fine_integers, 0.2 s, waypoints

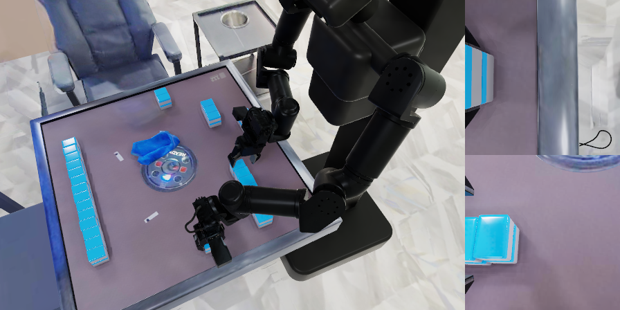R 281 -40 85, 26 1 -96, -96 0 -26, 76. L 483 173 28, 0 0 -100, 100 3 0, 51. Camera 571 581 1116, -22 -53 -82, -92 38 0
28073,-3963,8520,-20763,20764,-2705,7582,48342,17301,2834,21892,22514,-56,5098

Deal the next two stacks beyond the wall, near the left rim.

28074,-3968,8517,-20773,20759,-2696,7460,48346,17304,2836,21896,22516,-56,4758
